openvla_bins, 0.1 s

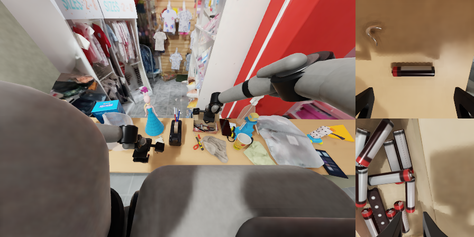R 207 21 714, 2 54 84, 26 -81 52, 18. L -176 202 552, 0 70 72, -1 72 -70, 75. Base. Camera 592, 0 -70 -72

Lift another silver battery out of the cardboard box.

130 131 132 128 129 128 55 131 128 126 128 130 125 215 128 128 128
